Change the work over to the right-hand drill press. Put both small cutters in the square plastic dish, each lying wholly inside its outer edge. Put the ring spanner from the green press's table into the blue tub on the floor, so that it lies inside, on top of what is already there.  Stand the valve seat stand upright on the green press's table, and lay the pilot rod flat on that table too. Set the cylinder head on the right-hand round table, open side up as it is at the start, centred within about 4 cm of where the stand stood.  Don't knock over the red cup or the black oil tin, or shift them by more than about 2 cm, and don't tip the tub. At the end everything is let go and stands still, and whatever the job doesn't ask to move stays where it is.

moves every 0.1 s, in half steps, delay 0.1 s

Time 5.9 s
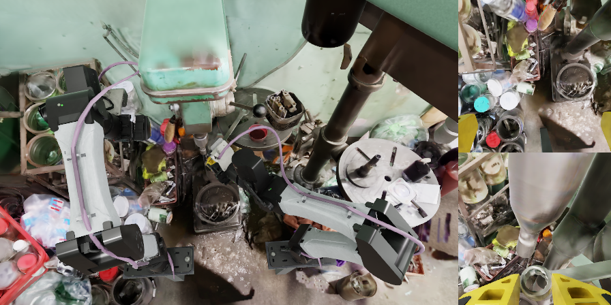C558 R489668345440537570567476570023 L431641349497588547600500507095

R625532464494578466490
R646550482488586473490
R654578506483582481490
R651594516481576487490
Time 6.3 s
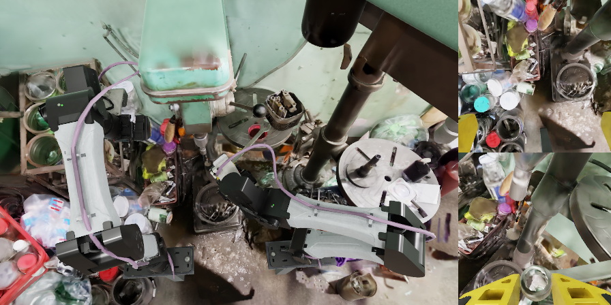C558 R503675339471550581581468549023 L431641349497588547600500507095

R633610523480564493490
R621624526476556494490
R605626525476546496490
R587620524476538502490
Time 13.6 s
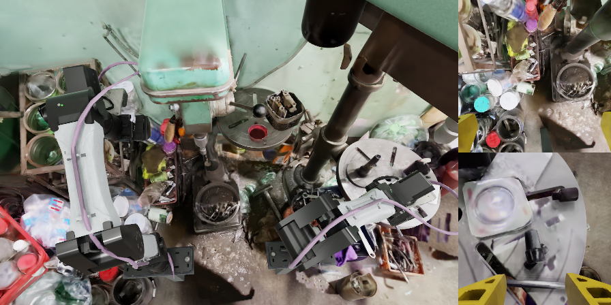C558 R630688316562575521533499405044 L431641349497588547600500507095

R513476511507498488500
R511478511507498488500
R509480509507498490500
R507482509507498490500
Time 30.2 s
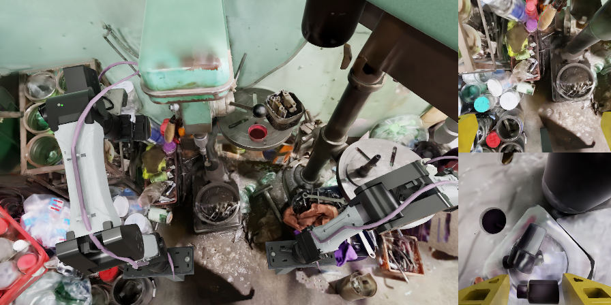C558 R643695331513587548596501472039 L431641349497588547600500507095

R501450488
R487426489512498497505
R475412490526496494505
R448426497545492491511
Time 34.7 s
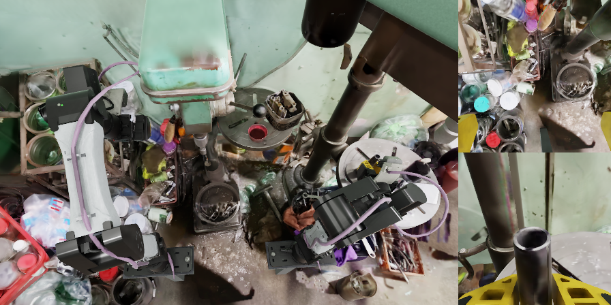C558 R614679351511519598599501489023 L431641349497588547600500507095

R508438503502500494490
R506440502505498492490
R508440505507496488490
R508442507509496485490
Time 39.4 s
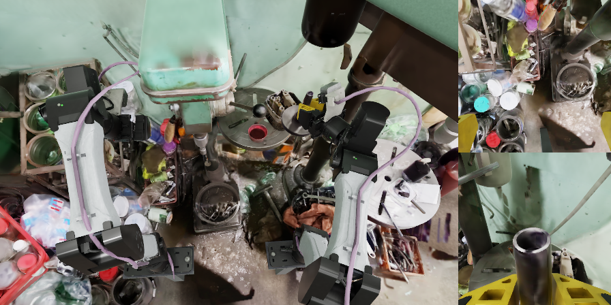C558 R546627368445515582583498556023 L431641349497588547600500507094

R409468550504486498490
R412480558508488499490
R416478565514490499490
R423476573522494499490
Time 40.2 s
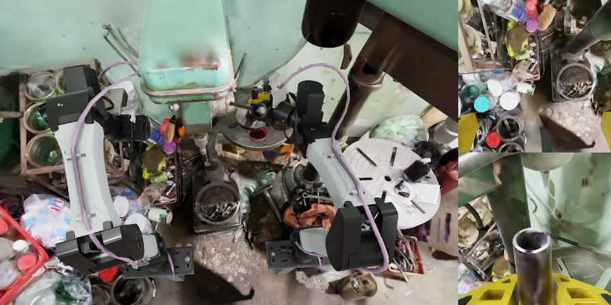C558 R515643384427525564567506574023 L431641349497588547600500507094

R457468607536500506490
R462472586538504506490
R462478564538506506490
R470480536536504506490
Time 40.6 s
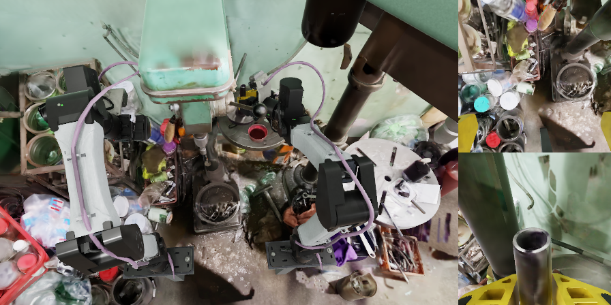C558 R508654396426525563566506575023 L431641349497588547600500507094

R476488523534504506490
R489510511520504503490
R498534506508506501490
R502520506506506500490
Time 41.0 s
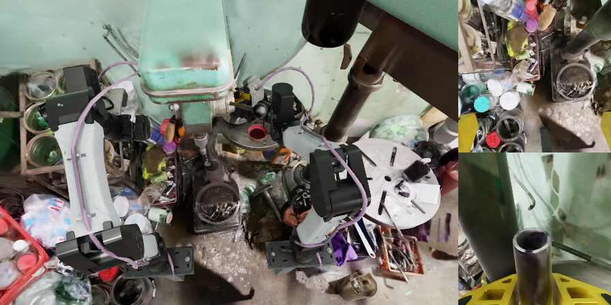C558 R505659397425522562564503577023 L431641349497588547600500507094

R501502508508506501490
R501502508506506500490
R501502508506506500490
R501502508506506500490
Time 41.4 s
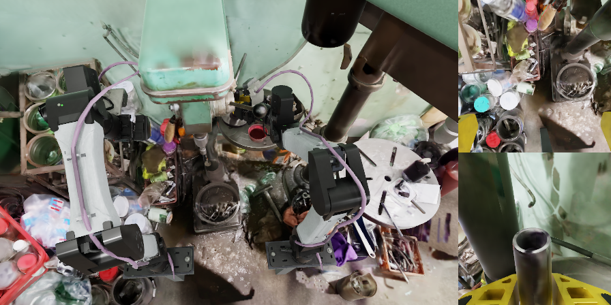C558 R505659397425521562564503577023 L431641349497588547600500507094

R501502508506506500490
R502502506504506500490
R502500506504506500490
R502500506504506498490
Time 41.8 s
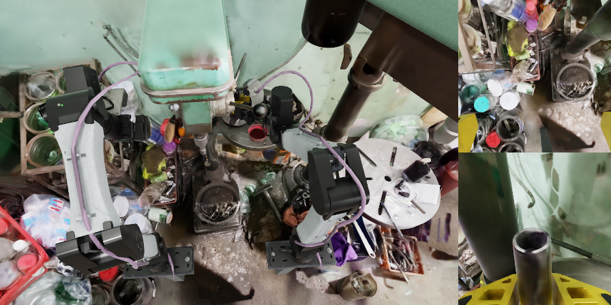C558 R505659397425520563565503576023 L431641349497588547600500507094

R504500506
R504500504
R504500504
hold
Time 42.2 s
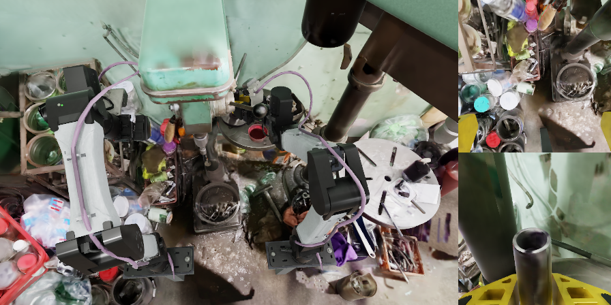C558 R505659397426520564566503575023 L431641349497588547600500507094

hold
R502500502504500500525
R502500502504500500525
R502506500500500498520
R502548494476500494500
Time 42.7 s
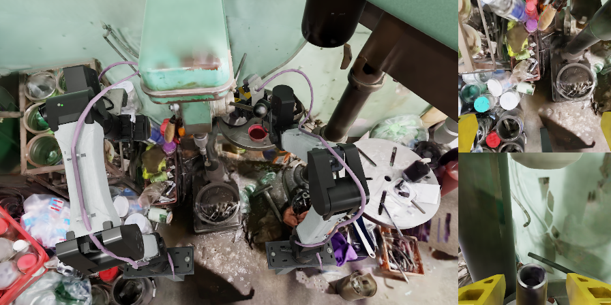C558 R505650399425506566566492575046 L431641349497588547600500507094

R503572492466500492500
R505574492464500494500
R503572492464500494500
R522560475466500494500
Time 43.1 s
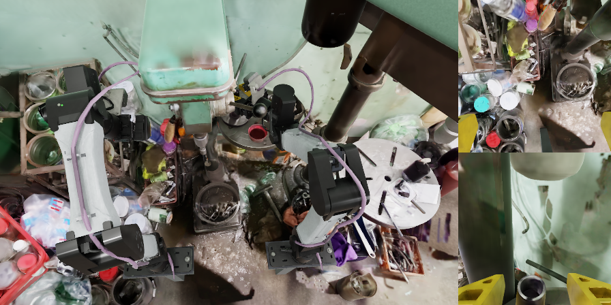C558 R505650399425507566566492575047 L431641349497588547600500507094

R539546458468500494500
R546518435470504492508
R549492423471506490508
R552484435461512483521
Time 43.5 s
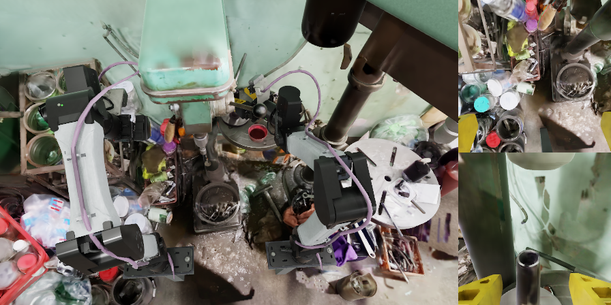C558 R510649394427512568568495573052 L431641349497588547600500507094

R563498454449520477517
R590520478438528472526
R611538487430534467517
R623556484426536467509
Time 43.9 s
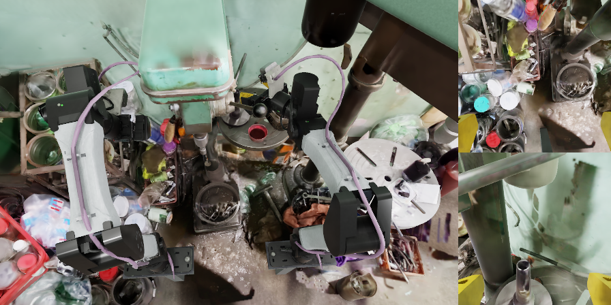C558 R522635391438524575576495565087 L431641349497588547600500507094

R624564478424536469500
R612578477426532473500
R602590477425530475500
R582598477433524480500
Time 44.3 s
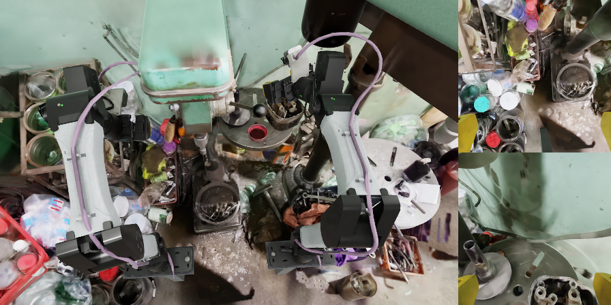C558 R541632393458546578587495549087 L431641349497588547600500507094

R566596478441518484500
R534592478453512489500
R509588483462506496500
R499570480470502498500
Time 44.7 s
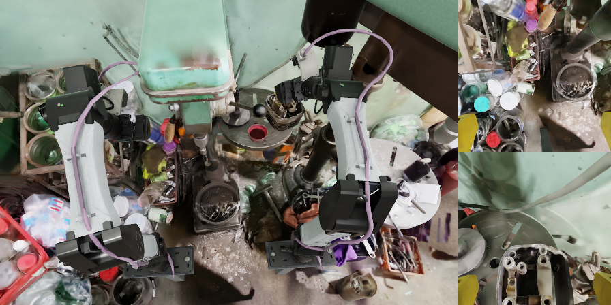C558 R549639395469560574591496541087 L431641349497588547600500507094

R495560480474500500500
R493558480474498502500
R491556479476498502500
R491556477476498502500
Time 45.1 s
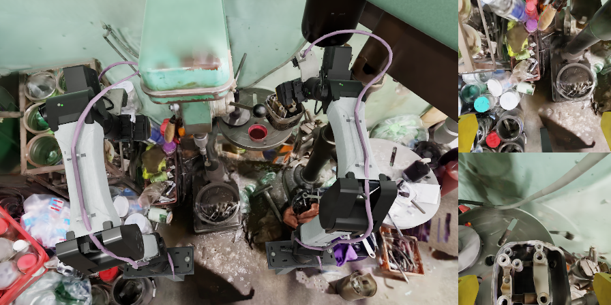C558 R549640395470560574591495541087 L431641349497588547600500507094

R491554477476498502500
R493550480476498502500
R495538482482498503500
R497524484488500501500
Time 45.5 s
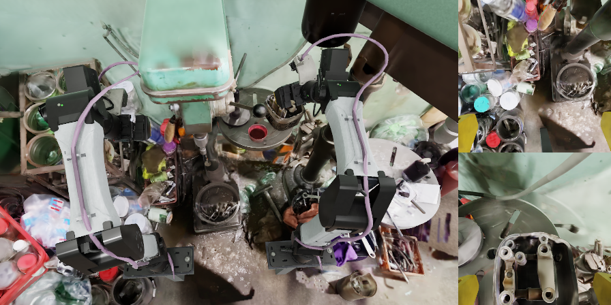C558 R549645394470565570591498541087 L431641349497588547600500507094

R497510488494500502500
R496498494
R498492498
R498492500
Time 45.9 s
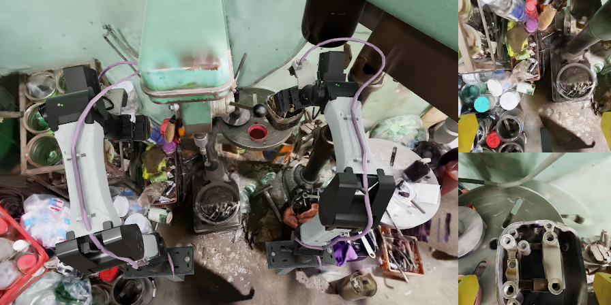C558 R548648392469568566591501541087 L431641349497588547600500507094

R500490500
R500490500
R500490500
R500492500
R500492500
R500492500
R500492502
R500494502
R500496502
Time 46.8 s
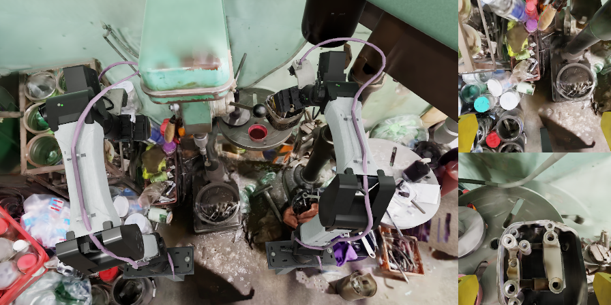C558 R548647392469568566591501541087 L431641349497588547600500507094

R500496502
R500496502
R500496502
R500496502
hold
R495512508500498500500
R491528515
R488548523500496500500
R484568527498494500500
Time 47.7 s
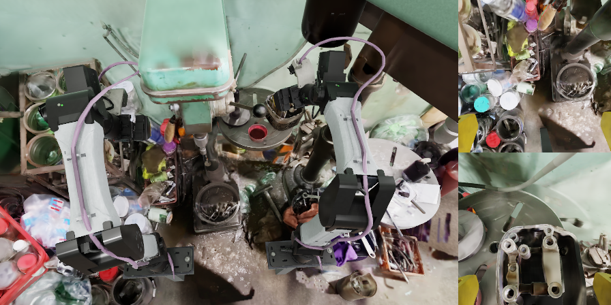C558 R547648393469566568591500542087 L431641349497588547600500507094

R486574529496494500500
R488570531496496500500
R490560527
R493552522
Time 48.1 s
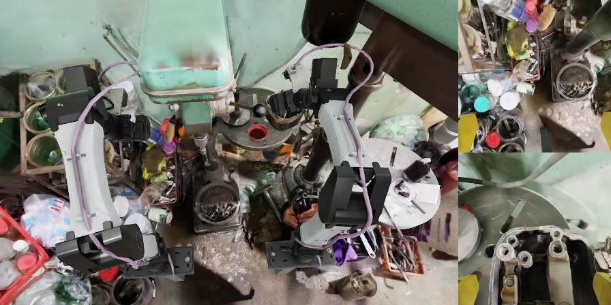C558 R546655396467566567590500544087 L431641349497588547600500507094

R495540516496498500460
R497536510494498500460
R498534506492498499475
R504534506492500497500
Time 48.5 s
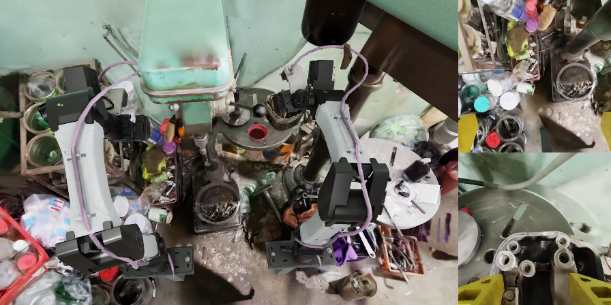C558 R544656397465565568589500545048 L431641349497588547600500507094

R506536506492502497500
R506536504492502497500
R506534502492502497500
R506532496490502497500
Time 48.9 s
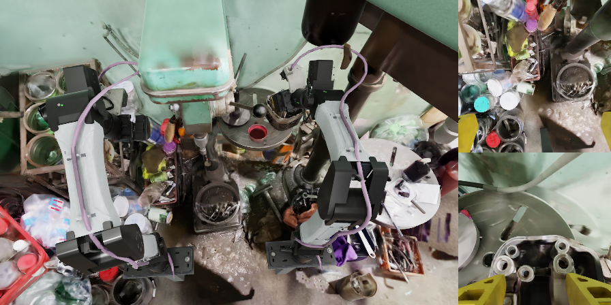C558 R544656399465564569589500546045 L431641349497588547600500507094

R505518492490502497500
R505504490488500497500
R505488490488500497500
R505474490490502497500
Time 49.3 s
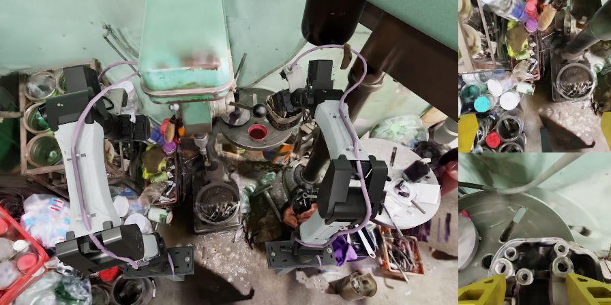C558 R544656399465565567589500546045 L431641349497588547600500507094

R503476490494502498500
R503476492
R500476496
R500476496
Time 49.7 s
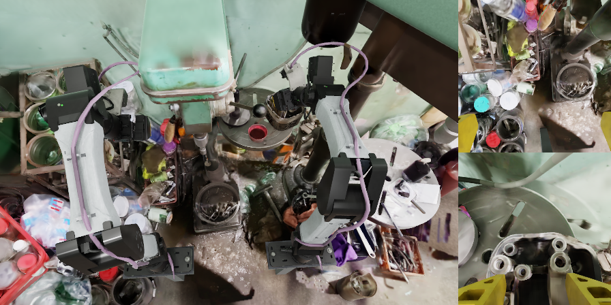C558 R545656399467568565589501545045 L431641349497588547600500507094

R500476496
R500476498
R498478498
R498478502
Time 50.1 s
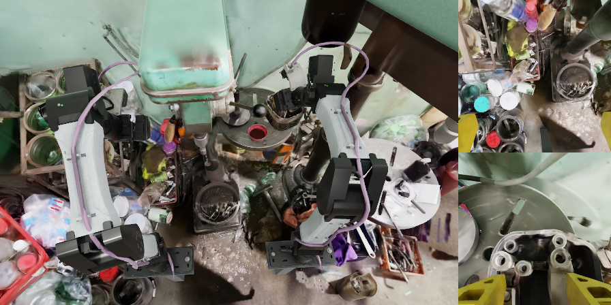C558 R545656398467569564590501544045 L431641349497588547600500507094

R498482504
R498484504
R498486502
R498488502
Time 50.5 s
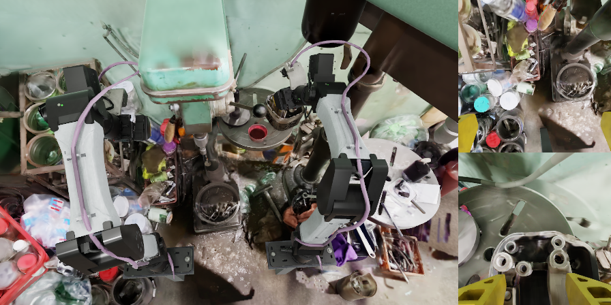C558 R545655398467569565590501544045 L431641349497588547600500507094

R498490502
R498490502
R498490502
R498490502
R498492500
R500494500
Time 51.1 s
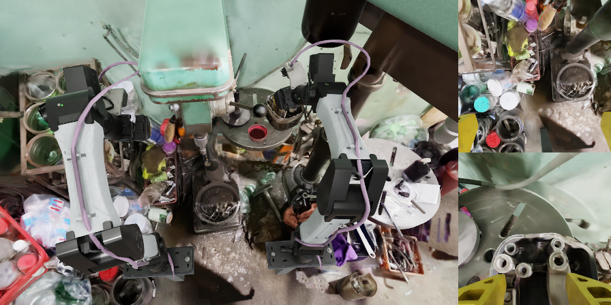C558 R545654398467568565590501544045 L431641349497588547600500507094

hold
hold
hold
hold
R500502500498500500540
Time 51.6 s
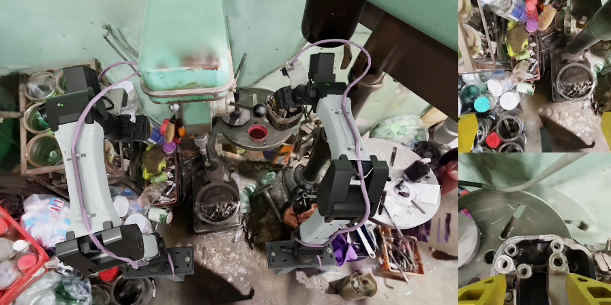C558 R545653398467568566590500544045 L431641349497588547600500507094

R500502500498500500540
R500502500498500500525
R500504498
R500508498
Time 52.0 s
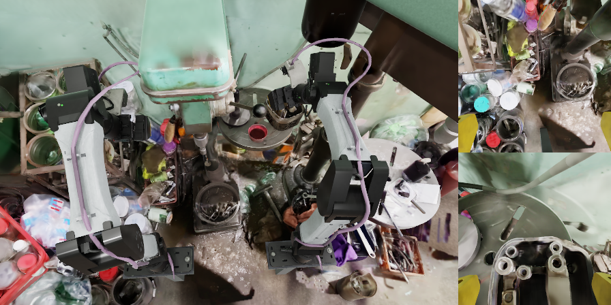C558 R545653399467567566590500544087 L431641349497588547600500507094

R500508498
R500506498
R500506498
R502518498
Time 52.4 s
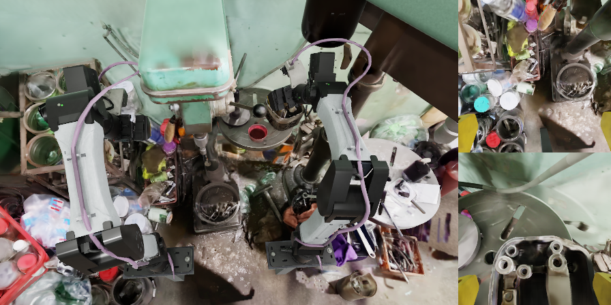C558 R545653398467568566590500544087 L431641349497588547600500507094

R504530500
R504540500498498500500
R506548500
R508540501
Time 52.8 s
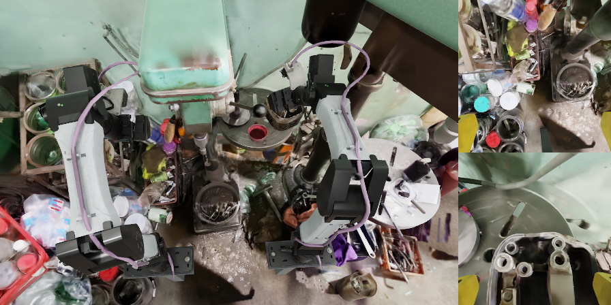C558 R545656398467569565589501545087 L431641349497588547600500507094

R508534503
R506522504
R506516504
R506512502502500500460
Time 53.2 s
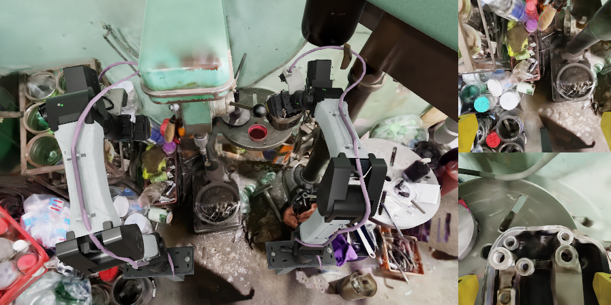C558 R545659398466568565589501546087 L431641349497588547600500507094

R506514502502500502460
R506514500500500502475
R506518498500500500485
R504518498500500498485
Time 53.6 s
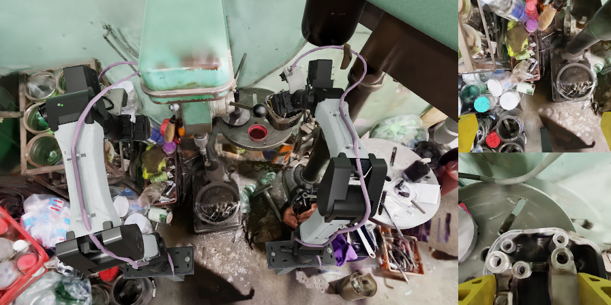C558 R545658398465567565589502546060 L431641349497588547600500507094

R504516498498500498485
R506518500
R506518500
R504518500
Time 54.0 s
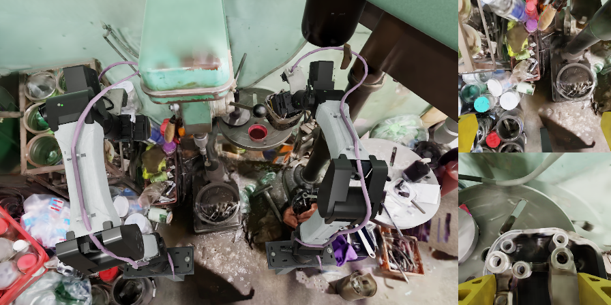C558 R545658398464566566589502546060 L431641349497588547600500507094

R502516500
R502516500
R504516500
R504516500
R504516500
R502516500
R502516500
R502516500
R502516500
R502516500
R504516500496500496519
R504516500496500496519
R504516500496500498515
R500502496
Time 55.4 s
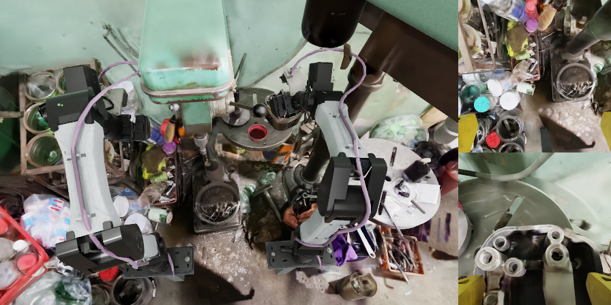C558 R546662399466568565589500546077 L431641349497588547600500507094

R498486496
R498486496
R498486496
R498486496
R498488496
R498488498
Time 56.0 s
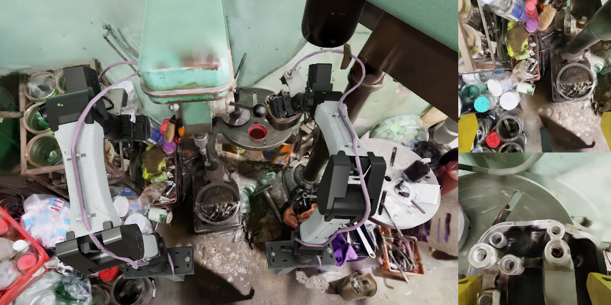C558 R546662398466568565589500546077 L431641349497588547600500507094

R498488498
R498488500
R498488500
R498488502
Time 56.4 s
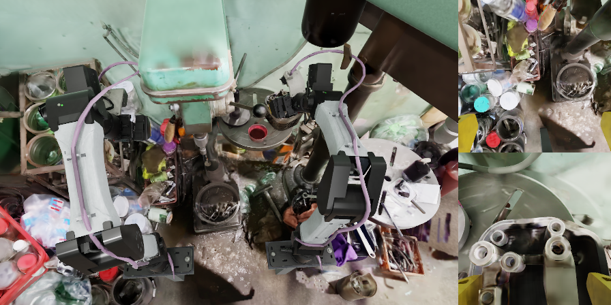C558 R546662398466569564589501545077 L431641349497588547600500507094

R498488504
R500488504
R500488506
R500488506
R498490506
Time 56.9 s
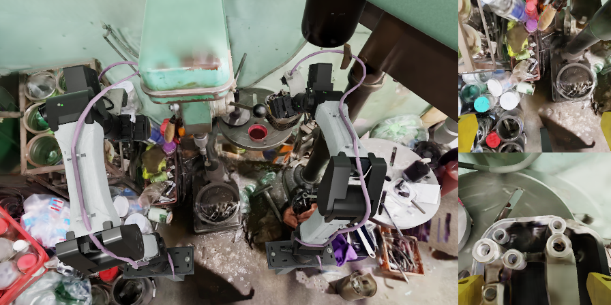C558 R546662397466569564589501545077 L431641349497588547600500507094

R498492506
R500494504
R500496504
R500498504
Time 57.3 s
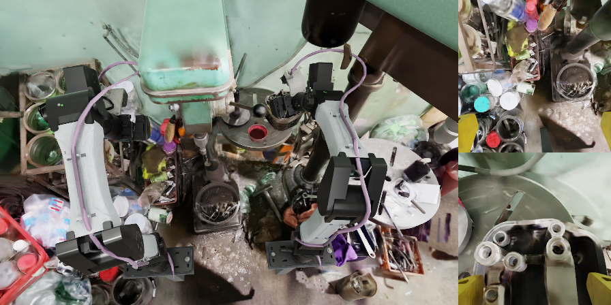C558 R546661398466568565589501546077 L431641349497588547600500507094

hold
hold
hold
hold
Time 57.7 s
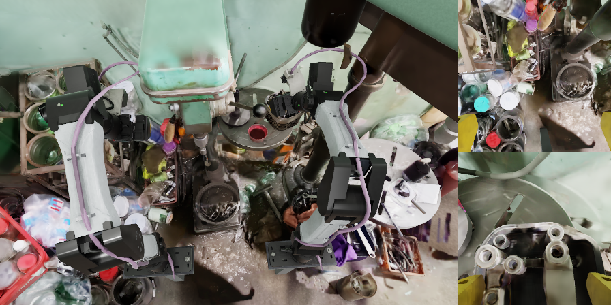C558 R546660398466568565589501546077 L431641349497588547600500507094

R500502498500500500467
R500502498500500500467
R504502502500502498481
R504502502500502496483
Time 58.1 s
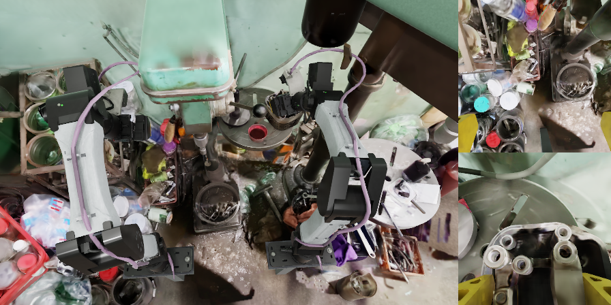C558 R545660398464567564588502547062 L431641349497588547600500507094

R506502502500502496483
R506502502500502498483
R504502502
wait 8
R502488502
R502476502
R502460502
R502446502
R500446502
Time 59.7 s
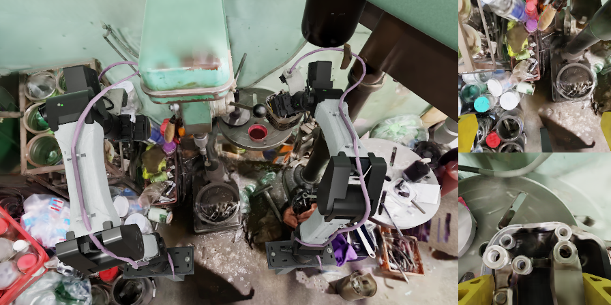C558 R546660397467571563589501545062 L431641349497588547600500507094

R496448504508498503490
R491448507512496505490
R489448509514496507490
R489448511514496507490
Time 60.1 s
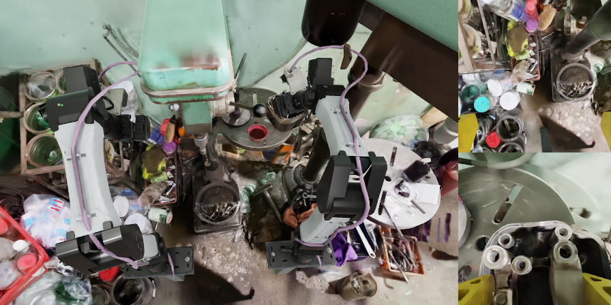C558 R547660397469573561590501544062 L431641349497588547600500507094

R489448511514496507490
R487450511516496507490
R487450515518494507490
R489452517520494507490
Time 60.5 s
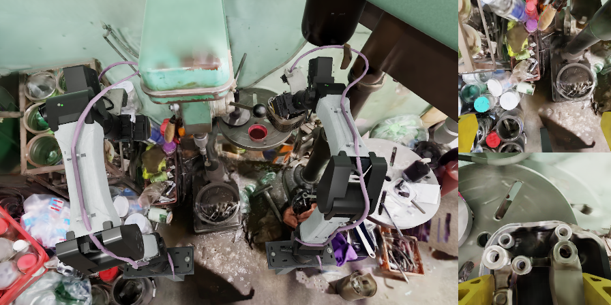C558 R547660396470574559590502544062 L431641349497588547600500507094

R489454517520494507490
R489460515518494505490
R493468514516496503490
R495472510512498501490
